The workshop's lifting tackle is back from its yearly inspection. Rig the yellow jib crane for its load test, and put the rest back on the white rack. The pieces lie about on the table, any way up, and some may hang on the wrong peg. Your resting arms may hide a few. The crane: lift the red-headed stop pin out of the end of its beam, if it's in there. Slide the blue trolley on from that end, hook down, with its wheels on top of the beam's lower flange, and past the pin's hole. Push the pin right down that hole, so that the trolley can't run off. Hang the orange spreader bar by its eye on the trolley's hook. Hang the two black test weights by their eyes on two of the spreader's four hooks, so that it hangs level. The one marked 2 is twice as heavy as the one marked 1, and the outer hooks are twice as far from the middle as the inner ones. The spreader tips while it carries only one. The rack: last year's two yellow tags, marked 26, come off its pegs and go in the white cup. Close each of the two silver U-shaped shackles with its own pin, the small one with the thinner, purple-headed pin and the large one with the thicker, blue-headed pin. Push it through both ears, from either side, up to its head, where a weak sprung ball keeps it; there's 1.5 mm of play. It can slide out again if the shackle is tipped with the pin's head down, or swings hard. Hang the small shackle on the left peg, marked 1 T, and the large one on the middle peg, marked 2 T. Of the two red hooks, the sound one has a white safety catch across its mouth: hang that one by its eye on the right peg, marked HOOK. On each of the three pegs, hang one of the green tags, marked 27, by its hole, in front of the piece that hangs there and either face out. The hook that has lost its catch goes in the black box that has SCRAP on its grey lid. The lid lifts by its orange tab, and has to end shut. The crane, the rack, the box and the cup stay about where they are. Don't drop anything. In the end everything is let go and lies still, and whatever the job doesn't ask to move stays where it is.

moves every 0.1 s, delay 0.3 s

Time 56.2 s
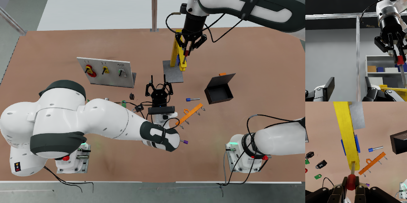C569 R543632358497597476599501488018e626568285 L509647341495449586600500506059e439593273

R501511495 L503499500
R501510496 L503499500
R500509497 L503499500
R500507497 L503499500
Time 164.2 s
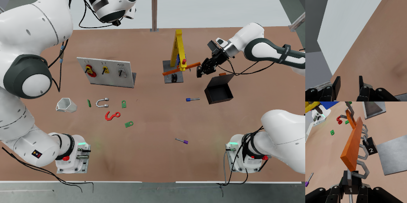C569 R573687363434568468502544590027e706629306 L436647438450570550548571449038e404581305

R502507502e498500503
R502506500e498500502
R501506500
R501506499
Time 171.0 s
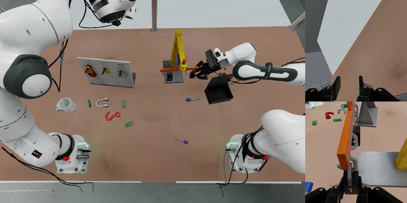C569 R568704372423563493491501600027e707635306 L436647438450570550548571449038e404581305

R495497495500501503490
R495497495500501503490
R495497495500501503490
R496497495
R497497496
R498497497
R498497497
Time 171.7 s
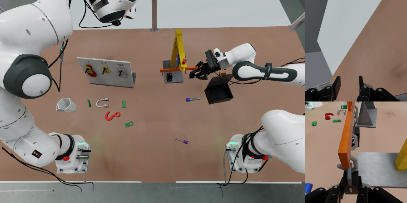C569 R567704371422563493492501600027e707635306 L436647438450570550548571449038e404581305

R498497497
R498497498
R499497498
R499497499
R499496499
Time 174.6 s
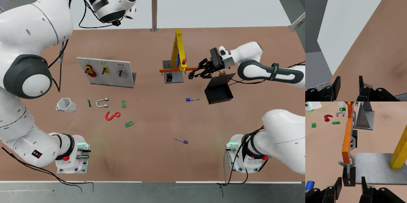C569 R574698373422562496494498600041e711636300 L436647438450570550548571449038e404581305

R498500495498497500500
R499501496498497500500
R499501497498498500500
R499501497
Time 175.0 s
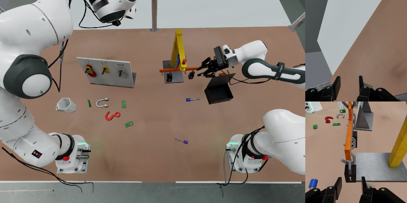C569 R575697372421561496494499600041e713635297 L436647438450570550548571449038e404581305

R500501497
R500501497
R500501497
R500501497
R500501497
R500502498
R501502499
R501503501
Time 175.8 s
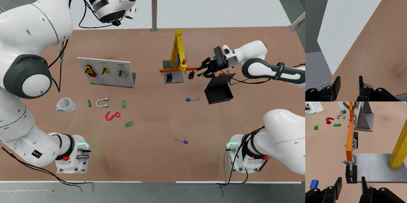C569 R575696372420560495493500600041e713635297 L436647438450570550548571449038e404581305

R501503501
R501503501
R501503501 L502491496500502498512
R501503501 L505481491500503497512
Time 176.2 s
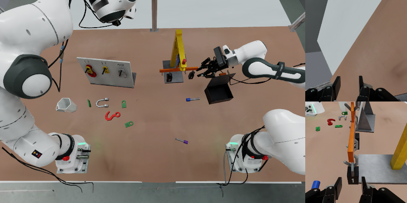C569 R575696371420560494493501600041e713635297 L436647438450570550548571449038e404581305

R501503501 L509466480497507493512
R501503502 L513455469494510489500
R501502502 L514446461493513486500
R501502502 L512444457492514485500
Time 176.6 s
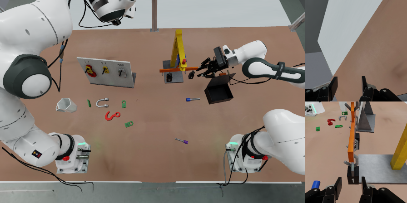C569 R575696371420560494492501600041e713635297 L437644438451571551549570448050e403580303

R500502502 L511447454492514485500
R500501502 L510452453492514485500
R500501502 L512457454492515485500
R499501502 L512461454492515486500
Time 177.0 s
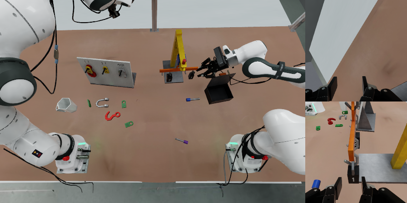C569 R575696371421560493492501600041e713634297 L443626429468581549551558437050e398574295

R499501502 L509470459493513487500
R499501502 L506478463494511489500
R499501502 L502488469495508492500
R499501502 L501494474495506494500
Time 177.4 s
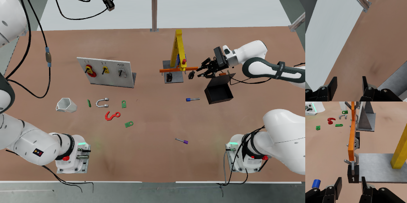C569 R575696371421560493492501600041e712634297 L448612418489588545548545425050e392569287

R500501502 L499499479496504496500
R500501502 L498502482497503497500
R500500503 L496503485498502499500
R500500503 L495504486
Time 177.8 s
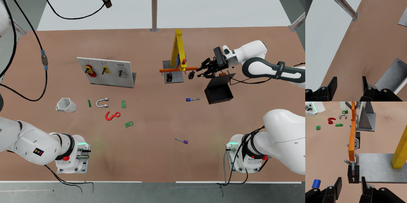C569 R575697371421561493492501600041e712634297 L450607413498591542546539420050e390567283

R500500503 L494503487
R500500503 L494503487
R500500503 L494503487
R500500503 L494503487
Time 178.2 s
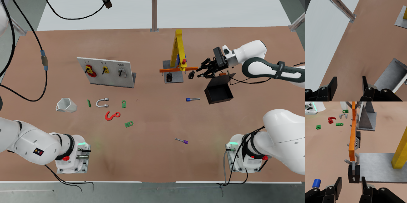C569 R575697371421561493492501600041e712633297 L451607412500591541545537419050e389566282

R500500503 L494503487
R500500503 L494503488
L495503491
L497503495
L500502499
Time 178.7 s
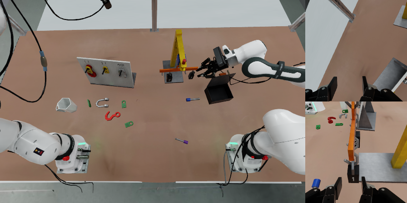C569 R575697371421561493492501600041e712633298 L450607410500591541545536418050e388566281

L502501502
L503500504
L503500505
L503499505
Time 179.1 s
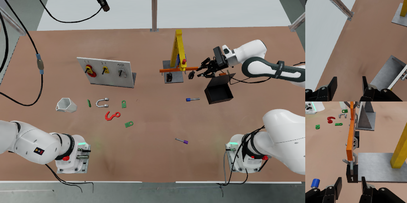C569 R575697372421561493492501600041e712633298 L449608408500592540545536418050e387565279

L503499505
L503499505
L503499505
L503499505
L502500505
L502500504
L502501504
L502501503
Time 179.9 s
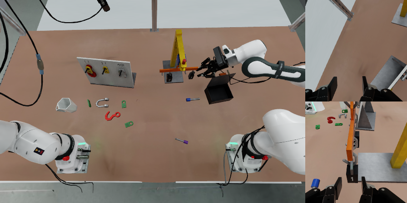C569 R575697372421561493492501600041e712633298 L449608408500591540544536418050e387565279

L512499497501501497500
L523496490501502495500
L534496483500504492500
L540497476499505491500
L541497473499506490500
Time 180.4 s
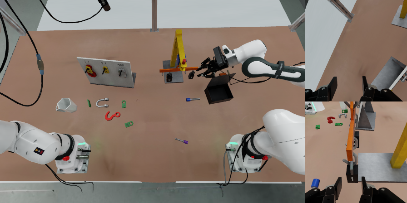C569 R575697372421561493492501600041e712633298 L451607408502591541545536418050e387565278

L529498478499505492500
L528498477499505492500
L530497476499505491500
L536497472499506490500
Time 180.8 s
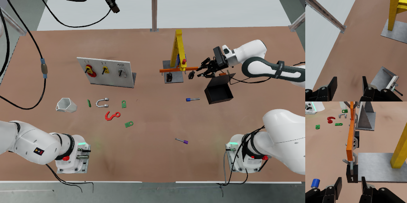C569 R575697372421561493492501600041e712633298 L463606402513591540544531415050e388565277

L528498477499504493500
L528497475499504493500
L530496474499504491500
L535495470498505489500
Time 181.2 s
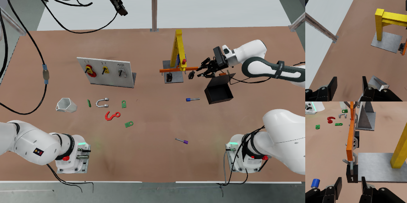C569 R575697372421561493492501600041e712633298 L474605395525589537542525412050e387564274

L526497475499504492500
L526496474499504492500
L528495472499504491500
L533494468498505490500
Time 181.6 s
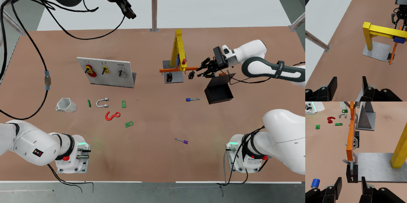C569 R575697372421561493492501600041e712633298 L484604388536587534540519410050e386564271

L525496473499504492500
L525496472499504492500
L527495470498503491500
L532494465498503489500
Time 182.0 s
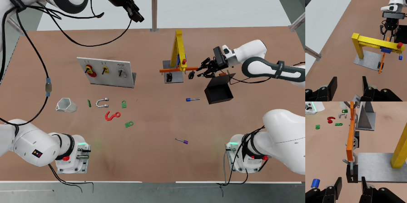C569 R575697372421561493492501600041e712633298 L492602382544584532538514409050e386563269

L525496471498503492500
L525496469498503491500
L526496468498502490500
L530495464498502488500
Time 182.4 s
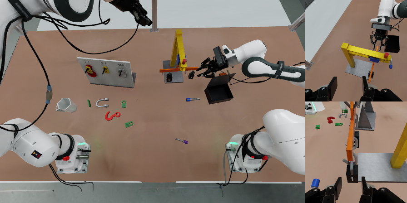C569 R575697372421561493492501600041e712633298 L500600375554579529537509407050e385563267

L522497470498502491500
L522498467498501491500
L523498465497500489500
L528499460497500487500
